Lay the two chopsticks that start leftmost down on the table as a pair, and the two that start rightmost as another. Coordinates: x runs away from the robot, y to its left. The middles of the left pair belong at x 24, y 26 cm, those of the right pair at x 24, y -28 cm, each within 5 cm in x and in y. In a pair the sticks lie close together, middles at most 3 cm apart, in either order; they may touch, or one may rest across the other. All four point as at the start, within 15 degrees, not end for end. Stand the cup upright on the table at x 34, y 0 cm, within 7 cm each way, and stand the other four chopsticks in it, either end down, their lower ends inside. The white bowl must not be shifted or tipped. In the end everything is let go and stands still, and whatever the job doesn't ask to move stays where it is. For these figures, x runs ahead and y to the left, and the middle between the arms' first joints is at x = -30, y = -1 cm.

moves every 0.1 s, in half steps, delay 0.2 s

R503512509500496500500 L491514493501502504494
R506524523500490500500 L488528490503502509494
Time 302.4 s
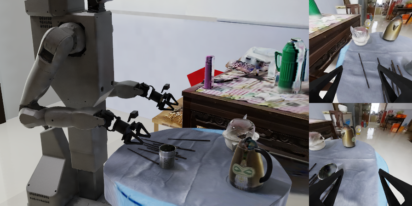C520 R494684626588534467466497406089e346676685 L535687744587538470466503406089e384675794

R511542536500484500500 L476546481505504513481
R515552546500480500500 L469560473506504517484
R514554544500480500500 L468566476507504519493
R512556540501482502500 L468564476507504519483
R513554542500482500500 L468560477509506518483
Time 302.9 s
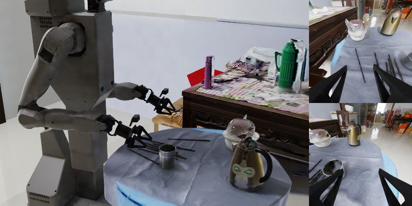C520 R497693633592533478477498403089e345676683 L529697738582548468462502407067e383675794

R515556548500480500500 L467562474509506518491
R512536532500486500500 L477544485505504513500
R510534528500486500500 L480544486505502513483
R514542539499482498500 L473554478506504517483
R517548541499480498500 L470558477508504516492
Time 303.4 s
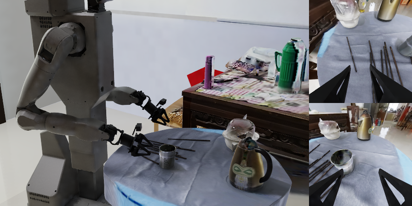C520 R500705643594534492491499400089e345676678 L522710732573560467458502409041e382674793

R509540531501486502500 L478544480505504513500
R508528523500488500500 L485536488503502509490e508504505
R510526526499488498500 L489532487503502508490
R511522524499488498500 L492528490504502505495
R506522523500490500500 L492524490504502505500
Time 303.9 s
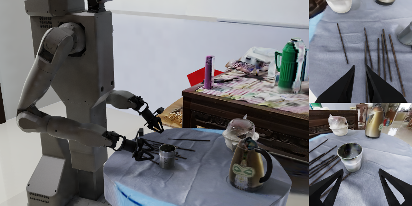C520 R503715651594534503504500400089e347677674 L515721727566569468455501410021e381674792

R506516517500492500500 L494520494
R505512513497494499500 L499516498501500504500
R503506509 L502510499
R502504510500496500500 L503508497
R504506511500494500500 L501508496
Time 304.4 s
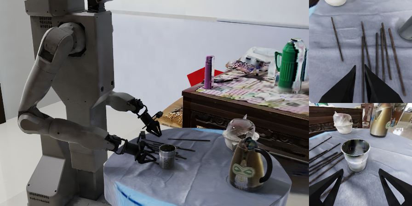C520 R504720654594534509509500400089e349678672 L512725725563571468454501411021e381674792

R505508513499494498500 L501512496
R504510511499494498500 L499512498503500501500e509504507
R501506508 L502508499e510504509
R500502506 L504502499
R501498504 L508500504
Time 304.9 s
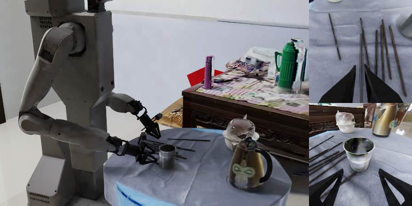C520 R505722656593534512513500401089e350678671 L510728723562572468454501411021e381674791

L508500504
L508500505
L508500504
L505500502
hold
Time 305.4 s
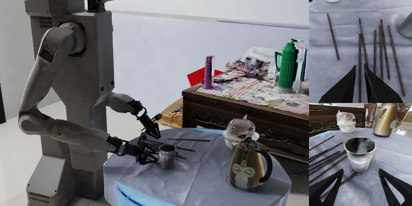C520 R505722657593534512513500401089e350678671 L511728723562572468453501411021e382675792

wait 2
R511502502 L499514498
R523504504501500497500 L499526496
R545504507502500495500 L497532499
R560506508502502493500 L500528500
R566506512 L502520499
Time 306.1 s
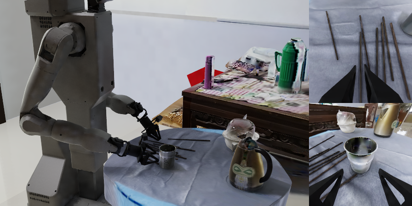C520 R508723657594533513514499401089e354680671 L511732724561573469454501411021e383675792

R565502515 L501512497
R540500505 L501504497
R525500499 L500506500
R521502499 L498506501
R513506500501500502479 L497506499499500503478
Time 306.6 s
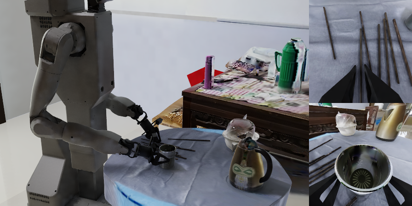C520 R521723660595530514515499401089e364683671 L511734723562572469454501411021e383675792

R504504501501500502479 L497504499499500503478
R504498499500502500487 L497504497499500503492
R502498499500502500487 L497504499
R502498499500500500487 L496504499
L497504499
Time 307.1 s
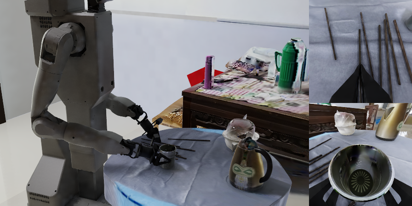C520 R522725660594531514515499401082e366683671 L512734724563571469454501411004e383675792

R500486500 L497486499
R500474500 L497468499
R501468502 L500454500
R501460502 L504446501
R500476500 L503466501
R498490501 L501486502
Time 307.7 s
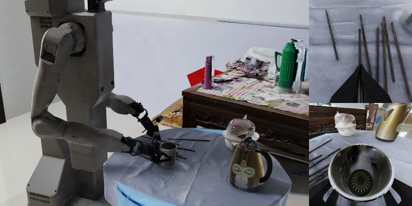C520 R523720660594532514514500401082e366683671 L512728723561573469454501411004e383675792

L501496502e502498510
L501496502e502498510
L501496504
L504494505
L501496502
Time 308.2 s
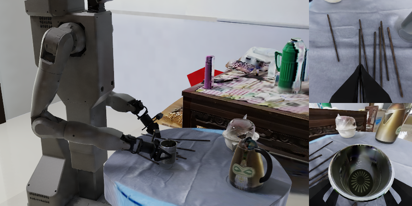C520 R523719660594531514515500401082e366683671 L512727723561572468454499411004e383675792

hold
hold
hold
hold
hold
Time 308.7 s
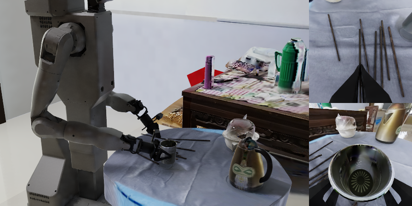C520 R522719660594531514515499401082e367683672 L511727723561573469454500411004e384675793

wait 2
R520500503500504500490 L516500509
R539500507 L531502514500498500496
R559504510500508500490 L551500522499496498496
R578498516502508499490 L567498527499494498496
R583494519502508499490 L572496527499494498496
R558494513 L548494515
R557496509499506498490 L545496513499496498496
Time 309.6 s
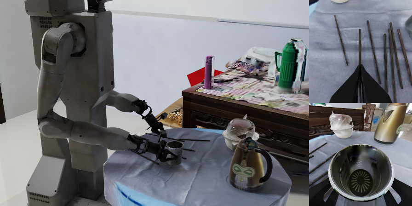C520 R535721662594532508509500400082e376685675 L522728729563572471458501409004e389678792

R564502511500508500490 L555500523500494500496
R574510516501510502490 L567504527498494501496
R560496514 L559496521
R561488516501504497490e555498493 L558492519499496498496
R566498512501506497490e561498486 L562496524499494498496
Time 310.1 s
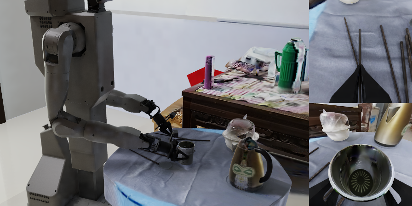C520 R549721665595532502502499400082e391685679 L534729736564573475462501407004e398681791

R574506511500508500490 L569502526498494501496
R553500504 L554496519e547508506
R538504505 L555496523499496498496e548506510
R533512509500502500490e534496483 L562502529501494497496
R528518507e530496478 L555508523
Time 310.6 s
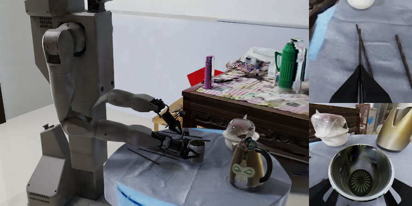C520 R561720668595530498498499400082e403685679 L547729742565572476465501406004e409683790

R517514505 L540510511
R506512494 L525516504
R501510491500502500514 L513518502
R502506493500502500510e503500478 L506518498
R501502497500500500508e501500478 L503506497498498501514
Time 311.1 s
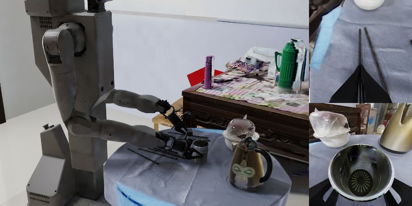C520 R565725671595531498498500400082e407684677 L554734746566573479468502405004e415684791

R501504491 L503500497498498501510
R498508494 L501502496498500501507e506500506
R499508498 L503500497e507500508
R499504498
R500502500
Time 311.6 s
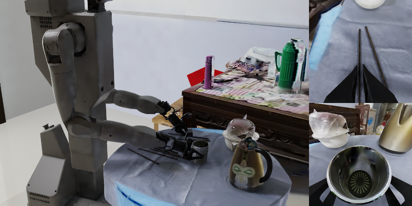C520 R565724670595530497497500400089e407684675 L555734746566572478468500405013e416684791

R485500501
R473498501
R449494499501502502500 L499486498
R425502504502504506500 L499472496
R442510504502504506500e444506493 L499478498
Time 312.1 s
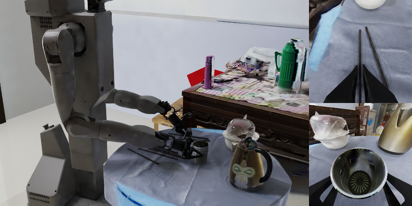C520 R562721670595530497497500400089e403684675 L555734746566572478468501405013e416684790

R447514506503510514488e455502504 L499470479500488500507
R446508503503518520488 L498462465500476500507
R446494515506522521479 L494470436496472499511e483506402
R447502530510524526486 L493480417493474498508e489502400
R468504529508514516479e485498523 L498490448494484500505e495500440
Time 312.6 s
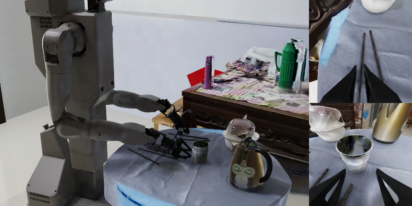C520 R547722667590542485484499401070e392685678 L555728742568572490482503402023e414685782

R471502525508514516487e490498519 L499504473496494501500
R478502504502510512494e494500494 L502502499e500500494
R490496484499508504500e497502480 L502502506e499500498
Re500502466 Le500500500
R481502501502510512500 L502504493
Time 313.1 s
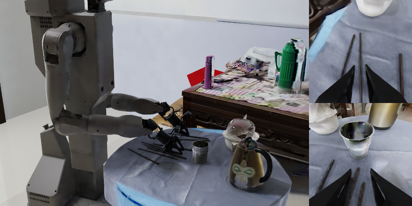C520 R540724674581555479473503404047e388685684 L553728734568573493489501401027e413685772

R481500501502510510487e498500501 L501502491e502500499
R493496511503504503487e501500485 L501498496e503500501
R483500517503508509493 L502496499
R480504499500510513500e498500501 L501496497e500500500
R492500496501506504500e501502480 L501496497e500500500
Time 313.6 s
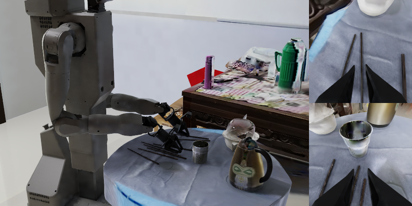C520 R537725676575561476468502405034e388685681 L554729735568573494489501401027e413685772

R487498505505508507500 L501496497
R487500500501508508500e501500496 Le503500508
R485498499501508508500
R493498505501504504492e502500493 Le505500513
R488504507502506506492
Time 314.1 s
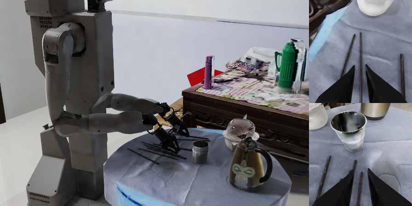C520 R534725675569566471461501408034e389685681 L553729734568573493489501401027e413685772

R491504503e498500494 Le505500513
R487506505502504506500
R492502501e498500490 Le505500513
R491502503501504504500
R492502503e499500492 Le505500513
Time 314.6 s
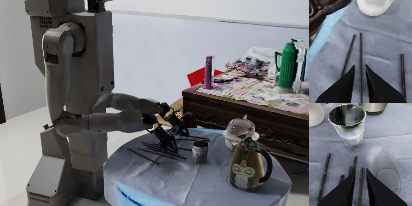C520 R531726676565570469457501410026e388685681 L554729734568573494489501401027e414685774

R491502503501504502500
R494502500e500500487 Le505500513
R492504503499502503500
R492506503
R493506498e499500498 Le505500513
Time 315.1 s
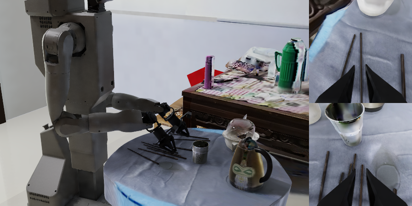C520 R529727678563571469456501410026e388685680 L554729734568573493489501401027e415685776

R491508499501502502500e495500508 Le507500519
R491510499
R495506504
R494506502
R496502501
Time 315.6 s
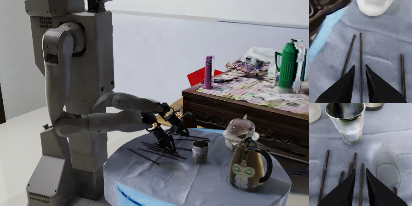C520 R529727678563571468455500411026e388685679 L554729734568573493489501401027e416685778

hold
R497516499 L499508498
R498530494 L497518497
R498536494 L497524497
R499532496 L496532499
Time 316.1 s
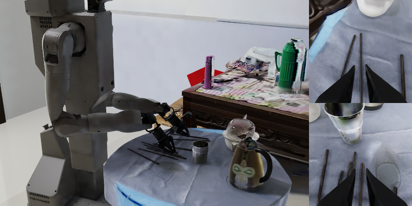C520 R528729678563571468455500411026e388685680 L554729734569572493490501401027e416685779

R501520497e503500508 L496526501e507500519
R501514497e502500510 L498520501e509500520
R499510498 L501510502
R499506504 L503504503
R499504503501500502475 L500504500500498500473
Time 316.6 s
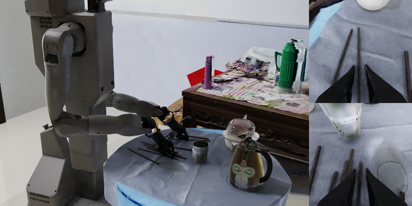C520 R528734676563571467454499411026e388685680 L553734733568573493489500401027e417685781

R499504503501500502475 L498504501500500500473
R498504501501500502488 L498506501500500500487
R498504501 L497506499
L497504499
L498504501
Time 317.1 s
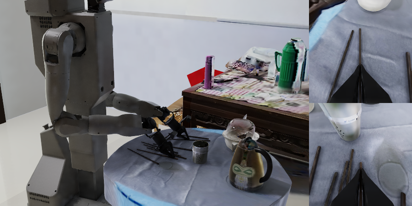C520 R529734677563571468455499411005e388685680 L554734733569572494490501401004e417685781

R499484498 L498486501
R498468494 L498468501
R497456492 L500456500
R500448489 L502448499e504500511
R501464491 L500468500e505500513
R501484496 L503486503
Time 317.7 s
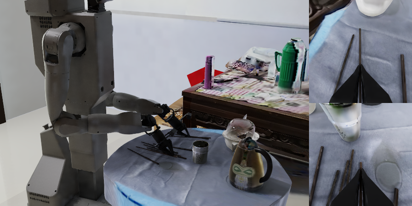C520 R528729676562572468455499410005e387685680 L554728733569572494490500400004e417685781

R499496498 L503496501
hold
R501496497
R501496497
R501496497
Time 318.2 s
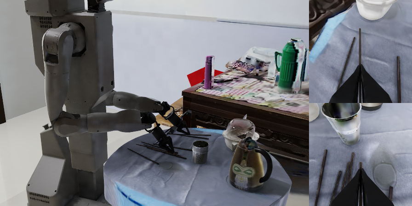C520 R528726676562572468455499411005e387685680 L554726733569572493490500400004e418685785

R501498497
hold
R502500482 L501502521501506502496
R502500465500502500496 L504504541501510502496
R505498443499504498496 L506508564500514500496
R504502428500504500496e500500494 L505514585502514499496
R502502425498504501496e502500495 L503516584502516499496e514476614
R502500429498506501496 L499518556502510499496e514480584
R505500437 L503518533502506499496
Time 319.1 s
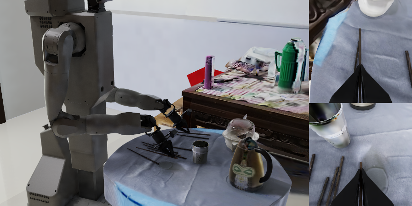C520 R527727660560572465451499413005e387685677 L555729746567573485478500402004e420683797

R506502436500502500496 L498524511
R506498447 L495518498498504501496
R503500437497504499496 L498512501
R505502437500504500496 L501510504
R506504428e511500477 L503512501e509496514
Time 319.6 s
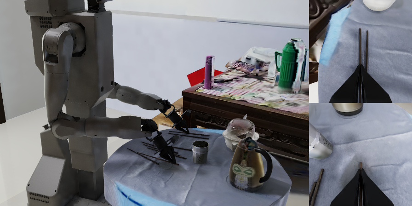C520 R528727646559572463448500415005e388686673 L555732750567573483475501403004e421681807

R505500449 L500512500e509496514
R505498445497504499496 L503504501500500500514
R505502437 L501500502500500500510
R506504428500504500496 L501500502500500500507
R504498441
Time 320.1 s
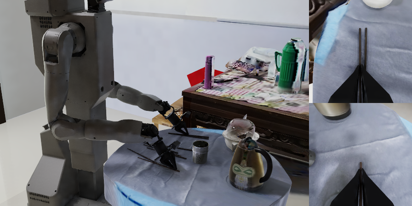C520 R529729633559572463446500416005e390685667 L554734750567572482474500403013e422680809

R504496441497504499496
R505500438500504500496e509494454 Le507496514
R506504430e513494448 Le510494516
R505498438 L504500505
R506498436496504499496 L502488499
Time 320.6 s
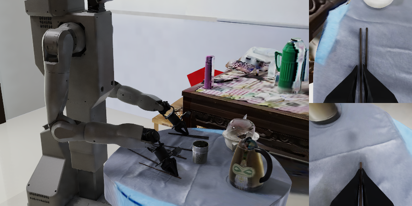C520 R530730619557573462443501418005e393685660 L554734750566573482474500403013e422680810

R509506437 L497476492
R511508447500502500496 L497476492
R506512464 L486476467498504501500
R506516481 L476476447500508500500e504498505
R504516492e502496482 L477480449498508501500e505498507
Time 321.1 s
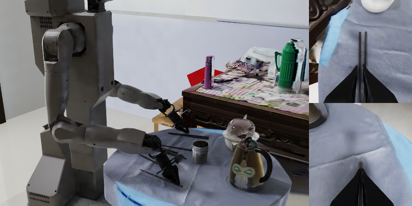C520 R530731604556572458440500420005e395683653 L555730749567572483474501404013e423679811

R501512497e500496483 L472488440496510501510
R503508497 L477490442500508500510
R502506495 L474490433500508500506
R503502497 L476494441498508501500
R501500497498500501514 L474494441498508501507e511500502
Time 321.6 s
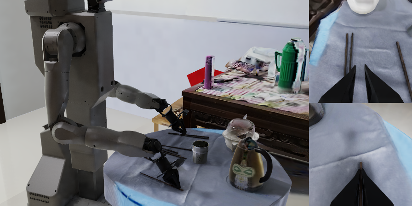C520 R531734604556572459441500420005e396683651 L548727736565573479467502406022e423680809

R501502497498500501510 L474494439500510500507e516500503
R501502497500500500507 L477490438499510498500
L485490452497506499500
L476494447498506501506
L470496436500510500506e514502491
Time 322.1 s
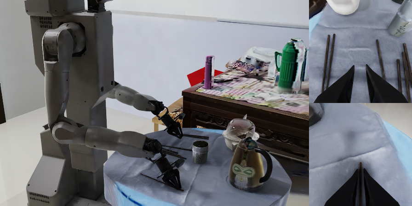C520 R531734603556572459440500420014e396683651 L542726721564572473460501408029e425681806

Re498498488 L467494427498512501500e520502491
Re497498486 L481492447498508501500
R497484499 L484496455500506500506
R497470503 L478500444500506500506
R499468509 L473502437498508501500
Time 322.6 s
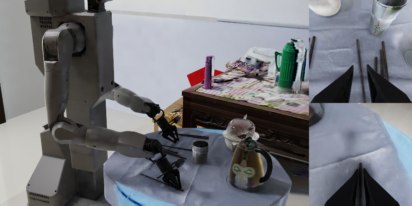C520 R531734603556572459441500420014e396683650 L536725708562572469454501411036e427682803

R491462529503500503500 L476508451496506501500e516502492
R479460548507500508500 L489512476e519498506
R476458558510498509500 L500512494
R479462571510496509506e485506524 L505506502
R479466576510496509506e487506528
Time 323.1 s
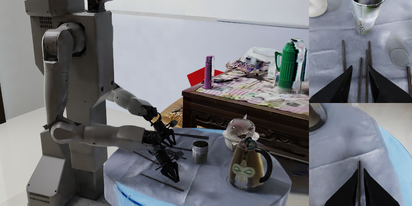C520 R527724607551576460440498420014e394683652 L531727697559572465450500414039e429683800

R475466571510496509500
R481478554508498505500 Le518496515
R483484557508498504500 Le521494518
R475484565506498504500
R468486576506498504500
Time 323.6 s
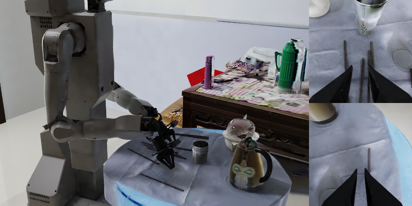C520 R523717622547581466443499418018e391685661 L530727696559572465449500414039e430682800

R482490556
R483508557501496496506
R476516562495498493506 Le517496513
R465522568495498493500 Le520494514
R470522553499496496500 L503498501
